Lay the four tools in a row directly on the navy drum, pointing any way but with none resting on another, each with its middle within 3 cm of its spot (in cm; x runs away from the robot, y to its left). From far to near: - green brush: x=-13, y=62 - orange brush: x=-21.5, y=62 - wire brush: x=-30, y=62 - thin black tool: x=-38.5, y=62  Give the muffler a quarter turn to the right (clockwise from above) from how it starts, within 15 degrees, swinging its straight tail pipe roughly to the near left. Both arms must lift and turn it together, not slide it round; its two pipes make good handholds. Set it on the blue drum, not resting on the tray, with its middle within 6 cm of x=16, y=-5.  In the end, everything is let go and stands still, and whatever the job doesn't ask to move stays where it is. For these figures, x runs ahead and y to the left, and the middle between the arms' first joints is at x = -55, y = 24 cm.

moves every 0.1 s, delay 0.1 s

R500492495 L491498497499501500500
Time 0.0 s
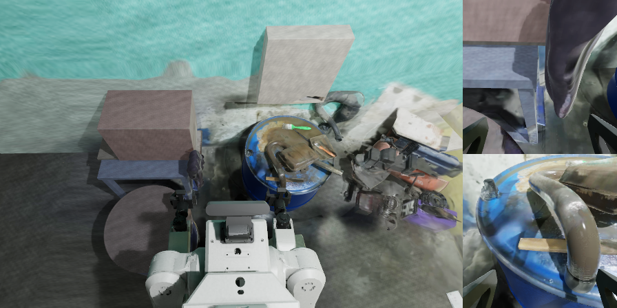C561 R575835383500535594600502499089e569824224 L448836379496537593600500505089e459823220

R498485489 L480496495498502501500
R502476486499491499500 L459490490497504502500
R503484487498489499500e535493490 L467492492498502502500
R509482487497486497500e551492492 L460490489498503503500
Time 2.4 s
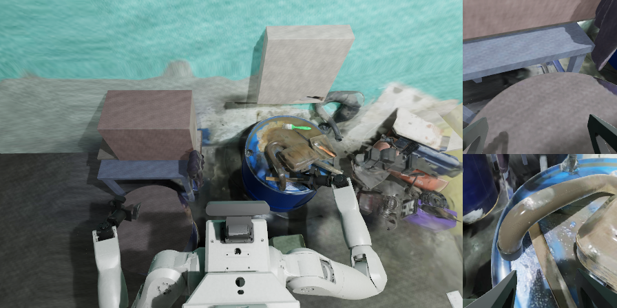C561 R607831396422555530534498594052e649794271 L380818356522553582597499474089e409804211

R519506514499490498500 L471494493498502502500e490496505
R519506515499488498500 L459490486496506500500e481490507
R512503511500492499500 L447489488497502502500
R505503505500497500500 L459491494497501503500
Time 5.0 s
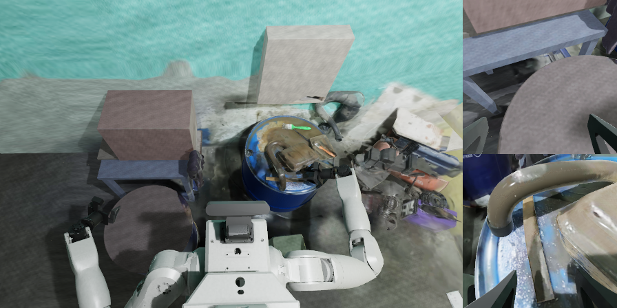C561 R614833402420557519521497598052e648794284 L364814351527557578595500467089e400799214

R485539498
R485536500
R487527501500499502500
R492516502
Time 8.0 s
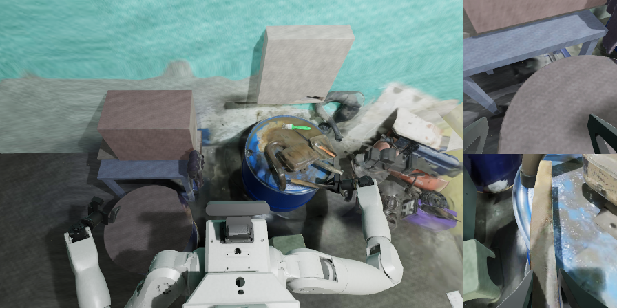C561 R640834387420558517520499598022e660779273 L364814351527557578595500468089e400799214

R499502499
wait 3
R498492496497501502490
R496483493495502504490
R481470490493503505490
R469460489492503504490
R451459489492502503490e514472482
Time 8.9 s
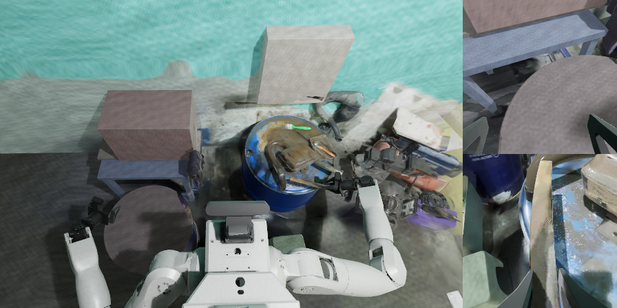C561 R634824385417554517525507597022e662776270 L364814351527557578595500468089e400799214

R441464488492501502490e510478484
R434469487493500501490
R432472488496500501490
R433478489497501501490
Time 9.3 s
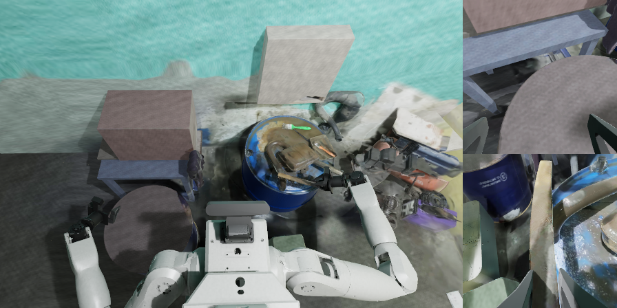C561 R610811381418554515528515595022e664770265 L364814351527557578595500468089e400799214

R432480489497500501490
R431481490497500500490
R430481491
R430480491500500500490
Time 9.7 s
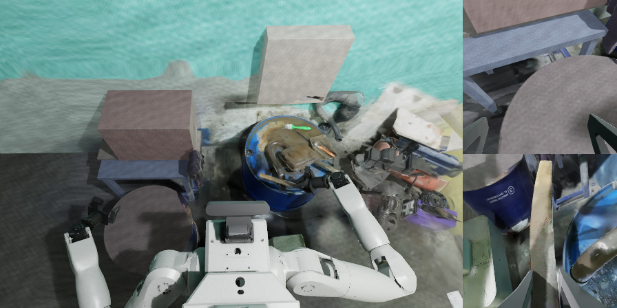C561 R584806376418556514530521593022e663773266 L364814351527557578595500468089e400799214

R431481491
R430485489500500501490
R429487488
R429489488
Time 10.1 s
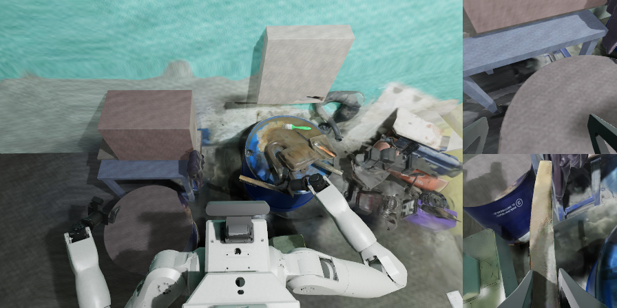C561 R558803370419557514532522592022e658782271 L364814351527557578595500468089e400799214

R429490488501499501490
R429493487e471537527
R430494487e469535527
R431497485503499501490
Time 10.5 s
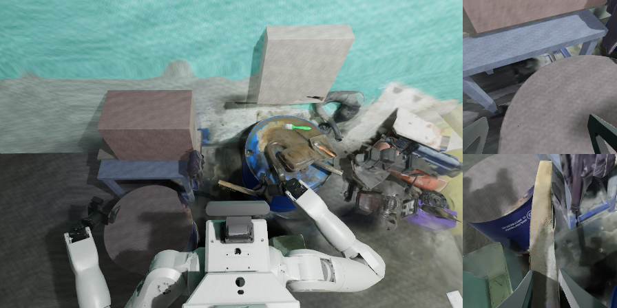C561 R531805363420558513532523592022e647797278 L364814351527557578595500468089e400799214

R431499484
R429504484503499502490
R426507481502498502490e463525530
R428509479502496502490e466520531
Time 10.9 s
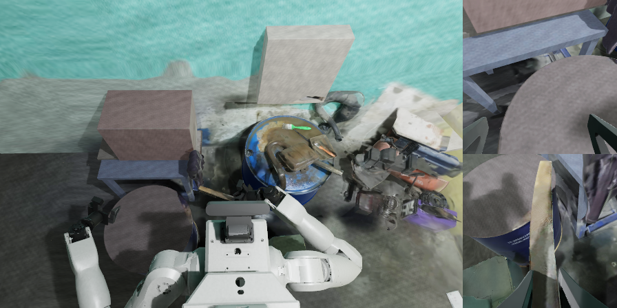C561 R504810354420558513531522592022e632809286 L364814351527557578595500468089e400799214

R434509483504497501490
R436513487506497501490
R434517482504496502490e458519522
R435523478503494501490e463513524
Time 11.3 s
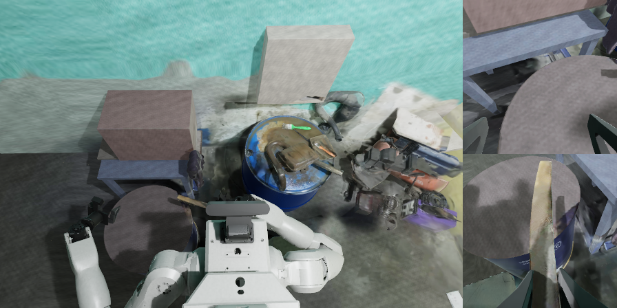C561 R480817346419557513527517595022e617817294 L364814351527557578595500468089e400799214

R439523481505494500490
R443524489508494500490
R441528484507493501490e464508522
R444534479506491501490e466505523
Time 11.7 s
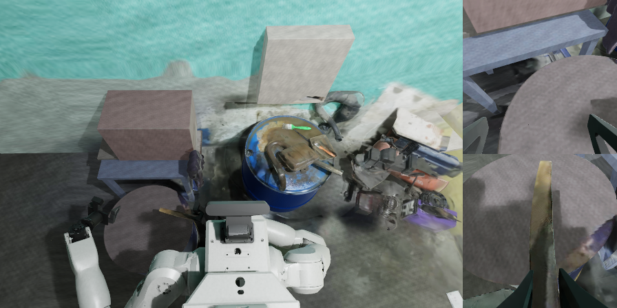C561 R458829336419558508518510598022e603822300 L364814351527557578595500468089e400799214

R447536483507492500490
R451540486507492500490
R452541486507491500490
R466537490505494500490
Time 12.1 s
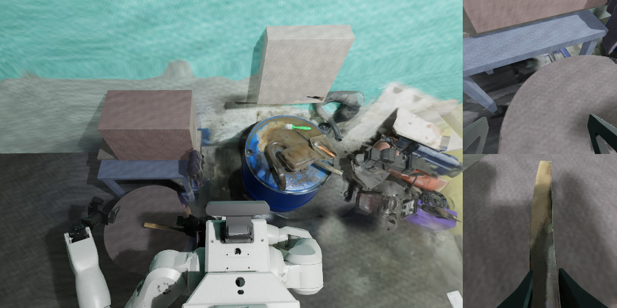C561 R439847328418557504506502600022e591824305 L364814351527557578595500468089e400799214

R479533494503496500490
R491524498
R497518501
R499509500500500501527
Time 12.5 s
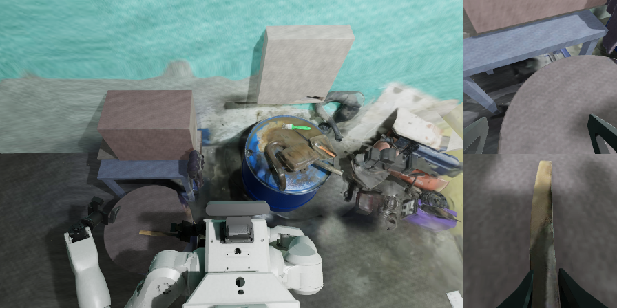C561 R434858327418557503503499600022e585825306 L364814351527557578595500468089e400799214

R499503499500500500527
R499500500501500500524
R499500500501500500506
hold
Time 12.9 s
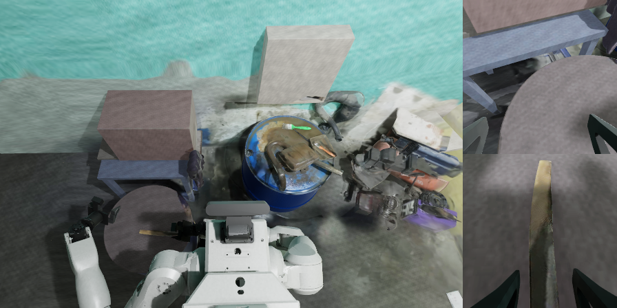C561 R434858327418557503503499600047e585825306 L364814351527557578595500468089e400799214

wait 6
R504491500
R508482500
R517475509499496499500
R525473520498494498500
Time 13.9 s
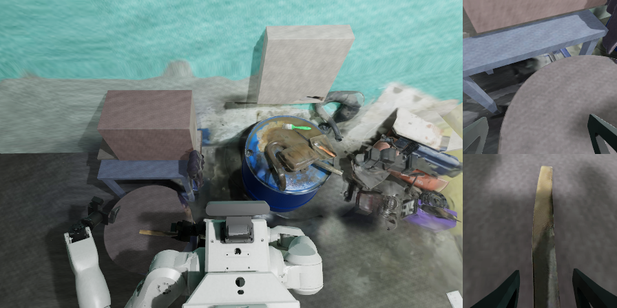C561 R435853325417556501501500600047e588823309 L364814351527557578595500468089e400799214

R538479540499492495500
R546484556500492493500
R556490554500496492500
R561491552501502492500
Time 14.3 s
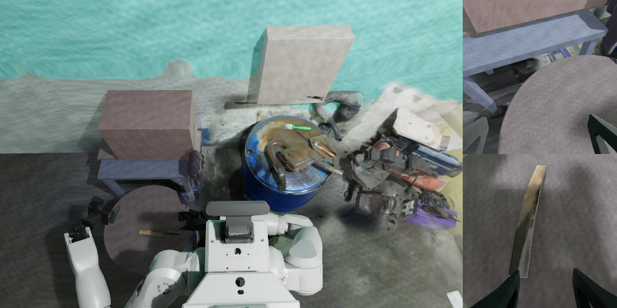C561 R450845342422562491490502599047e599814319 L364814351527557578595500468089e400799214

R567492541501507492500
R568493529499508493500
R569493522500510494500
R570493523501512493500
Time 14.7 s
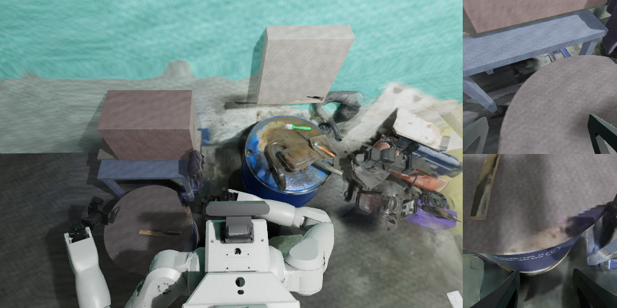C561 R474841357428569500501501600047e616805321 L364814351527557578595500468089e400799214

R571491522501513493500
R570491520500513494500
R571491520500512494500
R571492519500512493500
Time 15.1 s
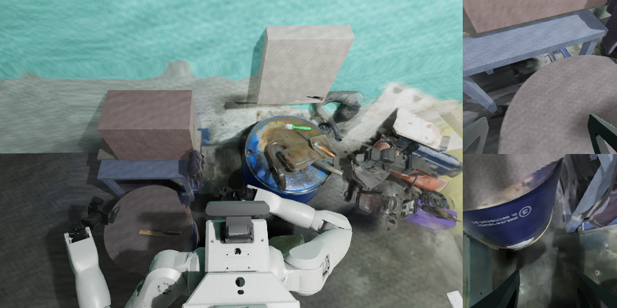C561 R500836368434574514519498598047e633796314 L364814351527557578595500468089e400799214

R571490520500512493500
R570489520500511494500e541462482
R570489520500510494500e539458483
R572486524501510493500
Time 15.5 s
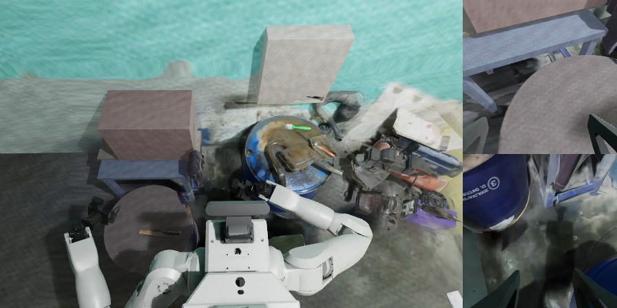C561 R525832376443579523534497594047e648784307 L364814351527557578595500468089e400799214

R571483526501509494500
R569482526501509494500
R568484524499508494500
R569485524499508494500
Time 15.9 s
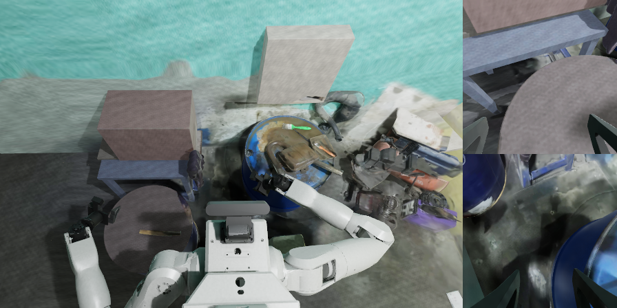C561 R550826386453583530544493590047e659770301 L364814351527557578595500468089e400799214

R569483527500508494500
R569483527500508494500
R568484527500508494500
R568484528500508495500
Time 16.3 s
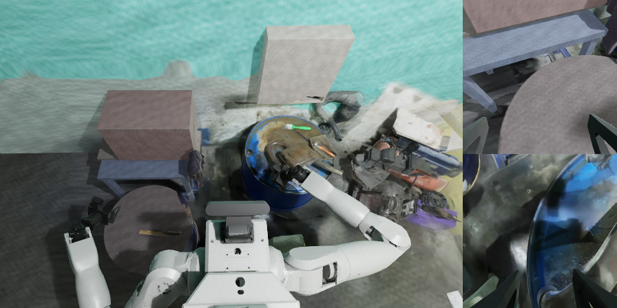C561 R576820397462586534552490585047e665759296 L364814351527557578595500468089e400799214

R568485529500507495500
R568486530500507494500
R567487531500507494500
R566489531500507495500
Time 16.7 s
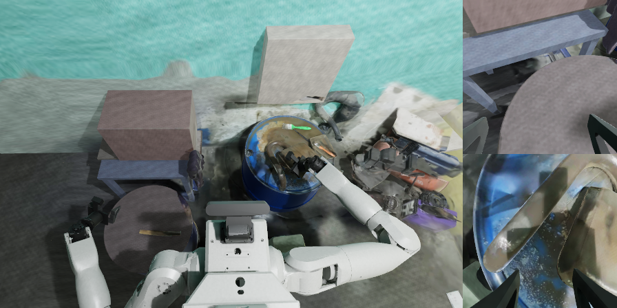C561 R601816408472589536559486580047e667752295 L364814351527557578595500468089e400799214

R566492532501508495500
R565494532500508495500
R563499533500508495500
R561502536501508495500
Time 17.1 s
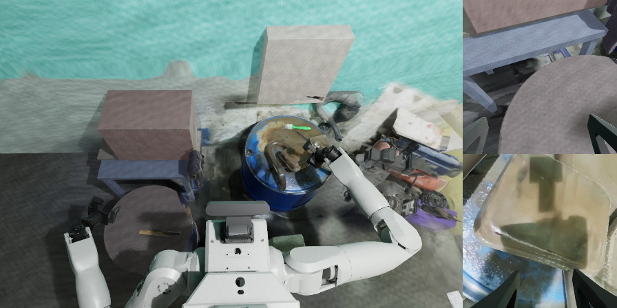C561 R628813422484590540566480572047e666752298 L364814351527557578595500468089e400799214

R555512535500507496500
R554518536500508496500
R547523536501508497500
R539527533501507497500
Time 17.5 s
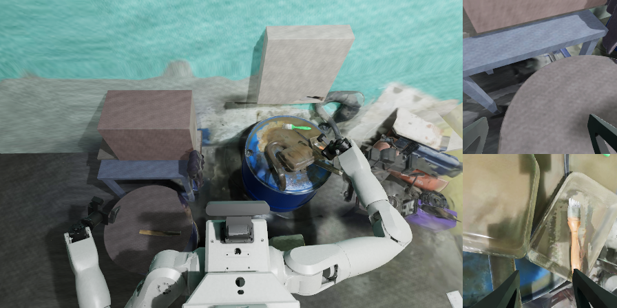C561 R650819437494591542573475564047e662757306 L364814351527557578595500468089e400799214

R524525524501505498500
R514520518501504499500
R504509509
R501502504
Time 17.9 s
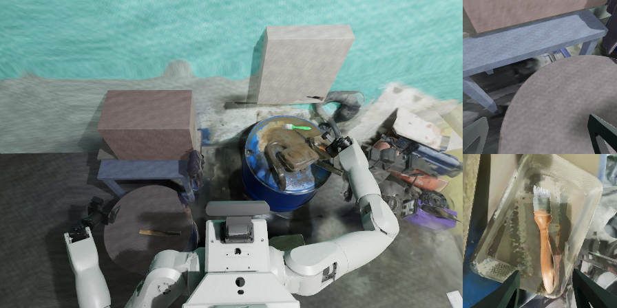C561 R658828444499590543576473560047e658761312 L364814351527557578595500468089e400799214

hold
R501498501
R501498500
R500498500
R500498500
hold
R501498500
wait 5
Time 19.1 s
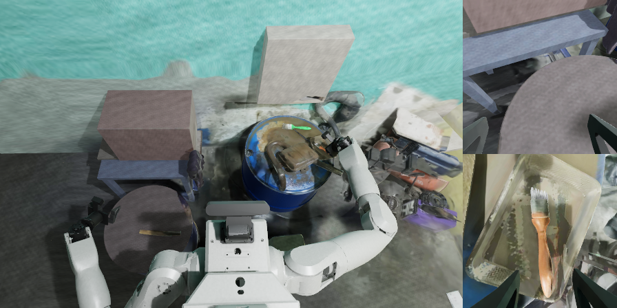C561 R658828444499590543576473559047e657762313 L364814351527557578595500468089e400799214

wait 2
R500506502
R501513504500498500500
R501526507
R499537510
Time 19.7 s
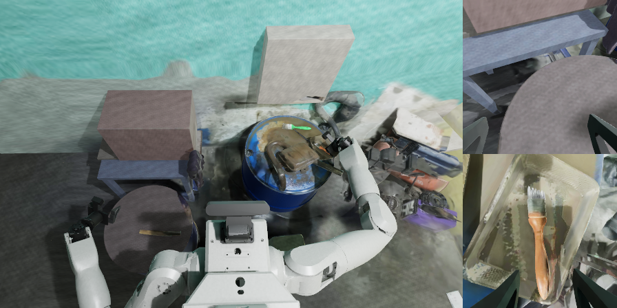C561 R660831445498590544575472560047e656763315 L364814351527557578595500468089e400799214

R496535509
R494528508
R498519505
R499515504
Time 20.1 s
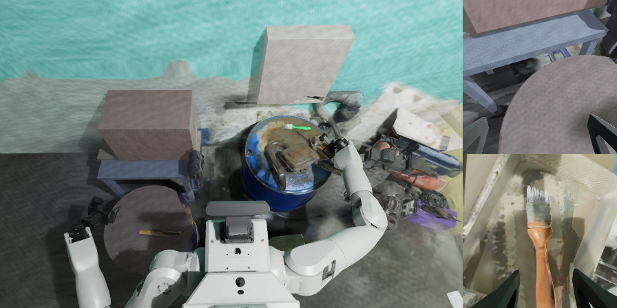C561 R658840449497590544574473561047e651768319 L364814351527557578595500468089e400799214

R500510501500499500460
R499505500500499500460
R498503500499500500465
R498503500499500500481
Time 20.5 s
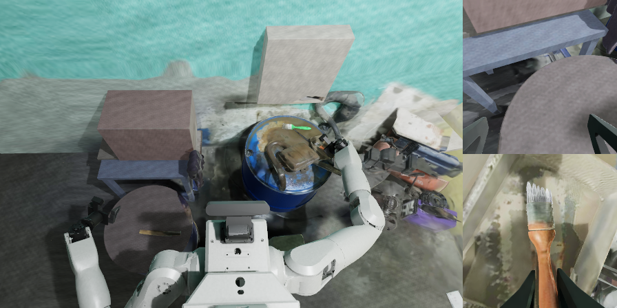C561 R660842450497590544574472561019e650768320 L364814351527557578595500468089e400799214

R497503500500500500482
R497504499499500500482
R497497499
R497489500
R499477499
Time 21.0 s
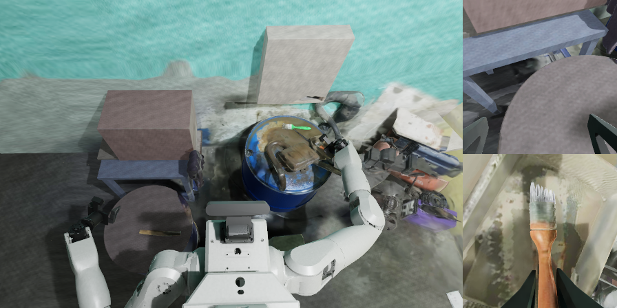C561 R659842449497590543574473561018e651767320 L364814351527557578595500468089e400799214

R500464500
R503465501
R504470502
R501487500
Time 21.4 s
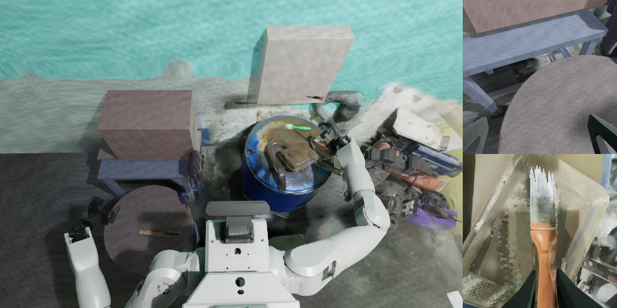C561 R659830449497590543574473561018e653764319 L364814351527557578595500468089e400799214

R499497499
R499502499
R498502499
R498502499
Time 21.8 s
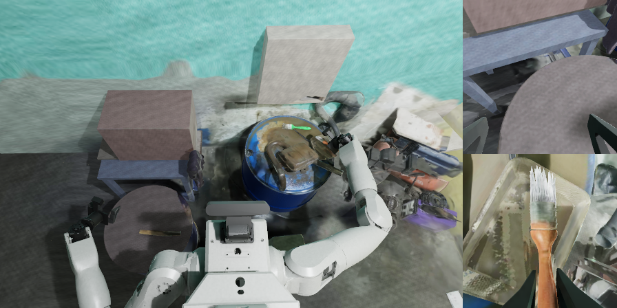C561 R660828450497590544574472561018e654763318 L364814351527557578595500468089e400799214

R499502499
hold
hold
R499502500
R499502500
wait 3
R490495498501499501490
R482488495501498502490
R464479490502495504490
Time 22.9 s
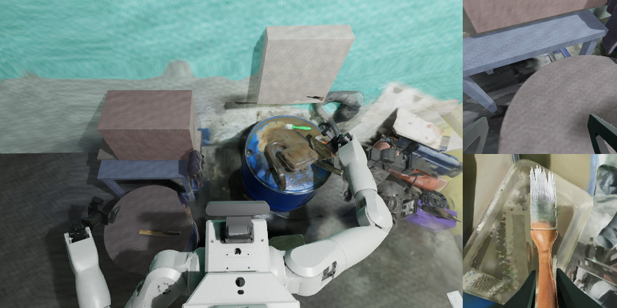C561 R655827449496590543573473563018e655762317 L364814351527557578595500468089e400799214

R456472486502495505490
R447468482503494505490
R441470480503494505490
R436478475503494505490
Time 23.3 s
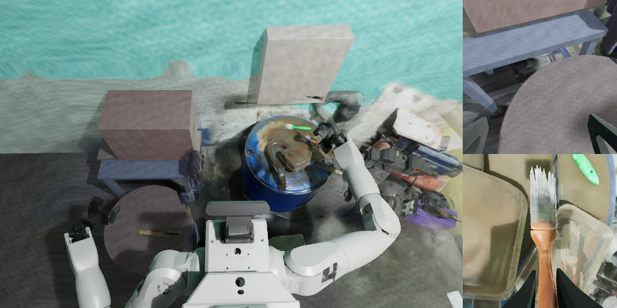C561 R634815442485588546570477567018e659759311 L364814351527557578595500468089e400799214

R436484474503495505490
R435493471502495505490
R434498470502495504490
R433505469502496503490
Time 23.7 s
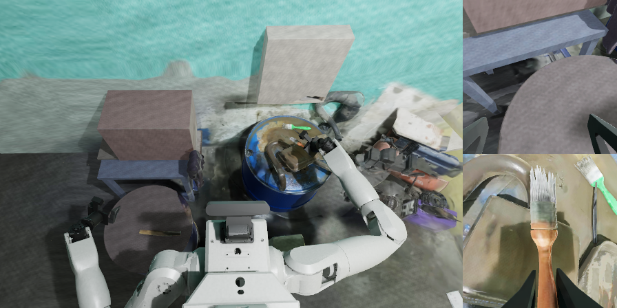C561 R609810432476584549567478571018e662759305 L364814351527557578595500468089e400799214

R433509468502496503490e497517492
R433515467502497502490
R431521466502497502490
R428525464500497502490
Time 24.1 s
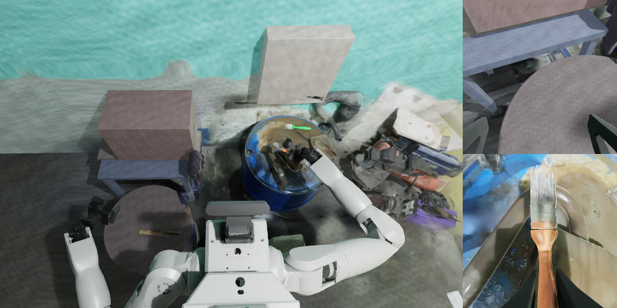C561 R585812421474581553566475571018e660766303 L364814351527557578595500468089e400799214

R430526465500497502490
R432524467501497502490
R432524466500497502490e481531506
R432522465499498502490e482520515
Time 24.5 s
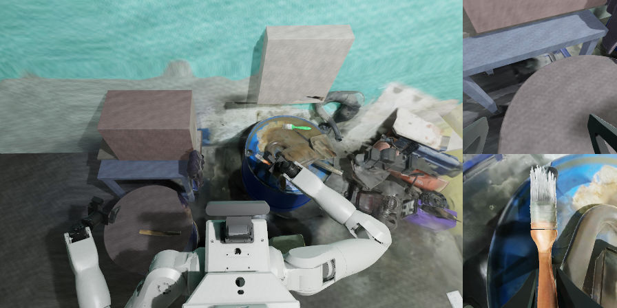C561 R560822408472580553564475573018e654777305 L364814351527557578595500468089e400799214

R431519466499497502490
R433505475502497502490
R433500479503498502490
R430502475500497502490e472511537
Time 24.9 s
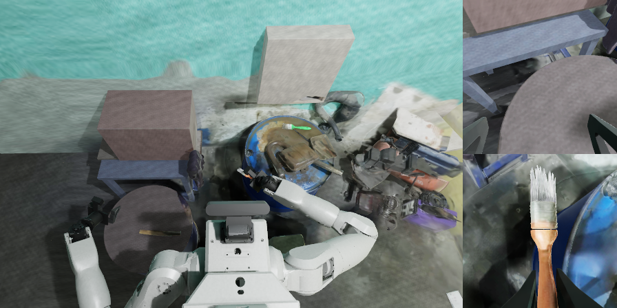C561 R536831393470581550563477574018e645785312 L364814351527557578595500468089e400799214

R427504472499495502490e467512538
R427499476500495502490
R426496477501495503490
R425498475500494502490e452516536
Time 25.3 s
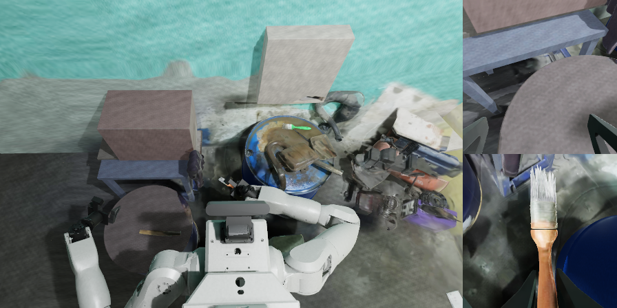C561 R510834382466581548559479578018e631791324 L364814351527557578595500468089e400799214

R426503472499493501490e449512537
R425501475499492501490
R425498480501492501490
R422503476501491500490e436509532
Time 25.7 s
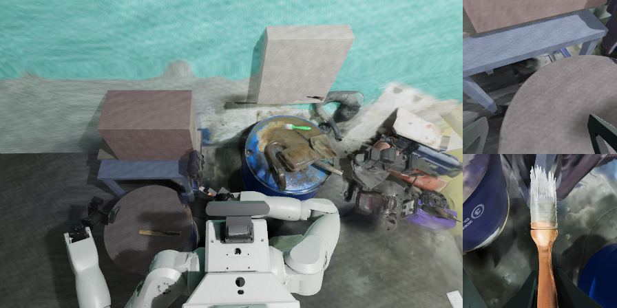C561 R484835371461582543552481583018e612797334 L364814351527557578595500468089e400799214

R418507472501489499490e431504533
R415508473502488499490e426501533
R411508476503487499490e421497531
R408510475503485499490e417492530
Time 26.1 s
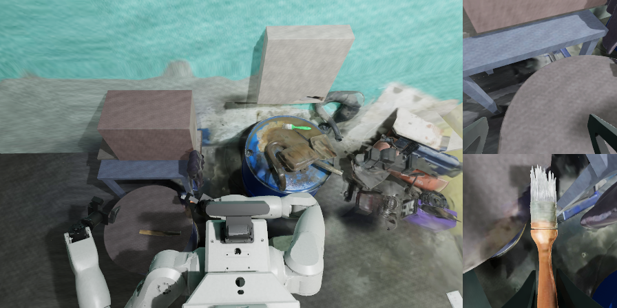C561 R461841361459583538540479589018e592798342 L364814351527557578595500468089e400799214

R404512474504484499490e412489527
R402517474505483499490e408486523
R400523472505482498490e404485518
R415529477505485498490e416488510
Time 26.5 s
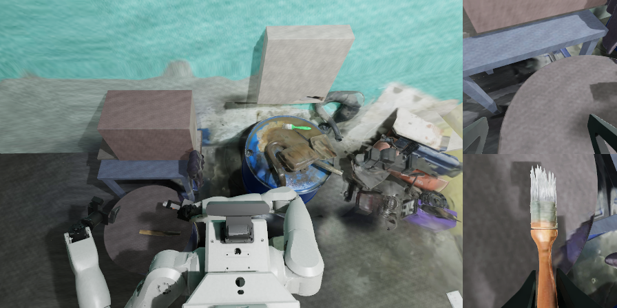C561 R438846354455583533527477593018e570797348 L364814351527557578595500468089e400799214

R429534481504487499490e429492503
R450532487503491499490e450497498
R472526493502496499490e471503494
R490510499501499500527
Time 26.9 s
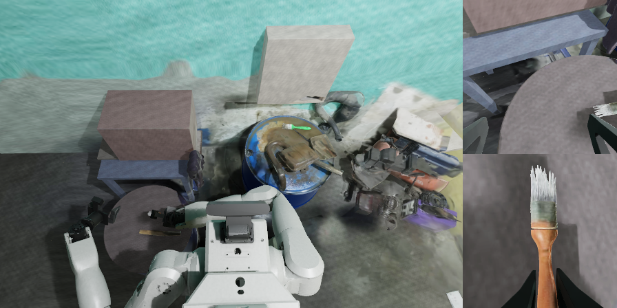C561 R420857348453582531515473595018e554795349 L364814351527557578595500468089e400799214

R501503504500501500527
R501500503500501501524
R500500501500501500506
hold
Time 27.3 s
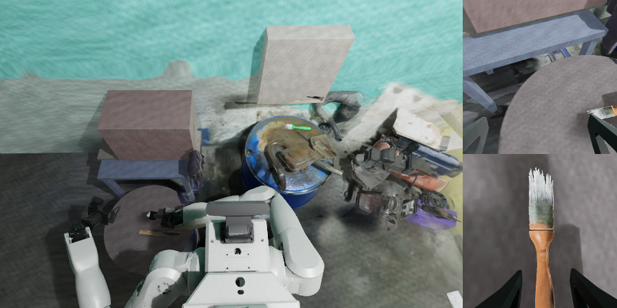C561 R420858349452582532516473595043e552795348 L364814351527557578595500468089e400799214

hold
hold
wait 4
R502491498
R505483496
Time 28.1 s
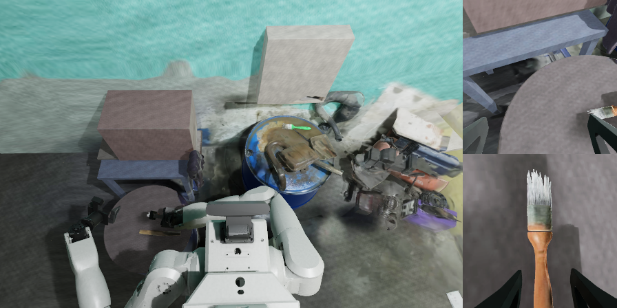C561 R420857350453582533517472594043e553796348 L364814351527557578595500468089e400799214

R516475499499504504500
R526473504499508506500
R546480517497516509500
R558487524496522512500
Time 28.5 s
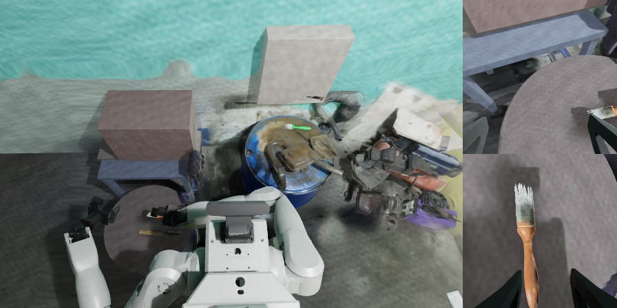C561 R427844351449578537528475593043e563799346 L364814351527557578595500468089e400799214

R567492531495524513500e570523472
R573493534495524512500e572519469
R576493538495521510500e571509474
R576492540496519509500e569501477
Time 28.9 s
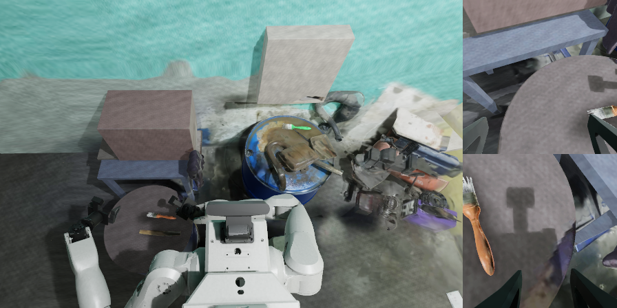C561 R448840363449572547555486582043e584804339 L364814351527557578595500468089e400799214

R577493543497514505500e567491483
R578492546497511502500e565484488
R576492546497507500500e562476493
R574492547498505499500e559470495
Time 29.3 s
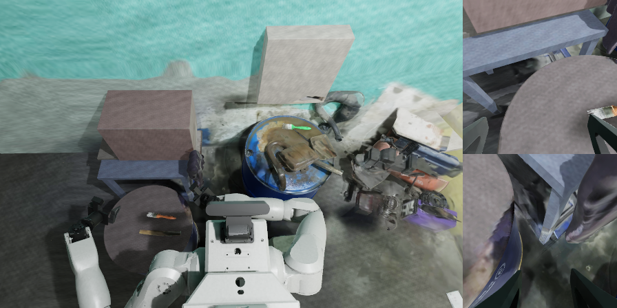C561 R472837378452572550567492574043e605800335 L364814351527557578595500468089e400799214

R572492546499504498500e555467497
R570489548500504498500
R567488546500503498500
R564491542500503499500
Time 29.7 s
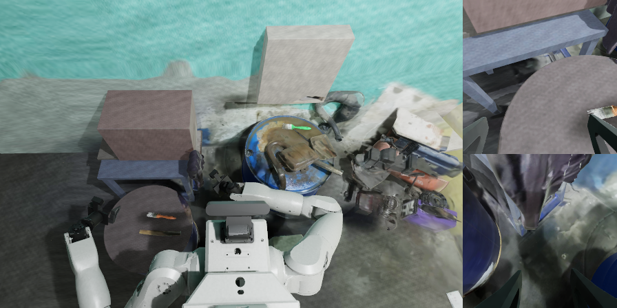C561 R496834395454573550569493572043e623789333 L364814351527557578595500468089e400799214

R564491541500503499500
R565492542500504499500
R565490543501505499500
R564489543501505500500
